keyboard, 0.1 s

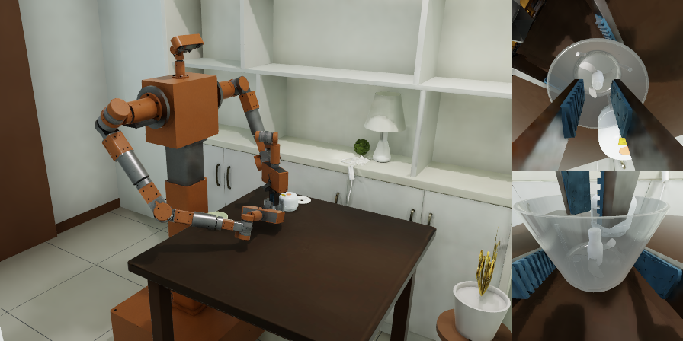R 70 864 1832, 35 34 87, 93 1 -38, 86. L 78 818 1851, -1 100 0, -44 -1 90, 28. Camera 890, 0 34 94, 100 0 0

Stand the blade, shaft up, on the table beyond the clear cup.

R> x14 L> f1 w1 x1
